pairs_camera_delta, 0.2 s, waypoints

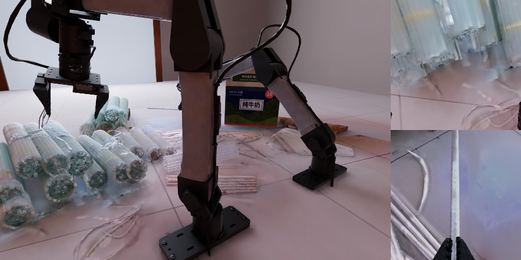R -68 -106 1087, -74 52 43, 30 -32 90, 6. L -281 -41 529, -27 84 46, 90 6 43, 93. Camera 383, 0 -94 -34

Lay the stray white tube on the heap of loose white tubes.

R: position x=+61 y=+10 z=-45 rotation rx=+0.1 ry=-22.1 rz=-5.1 grip=-6 | L: position x=-1 y=+1 z=+1 rotation rx=+0.0 ry=-0.1 rz=+0.1 grip=+1
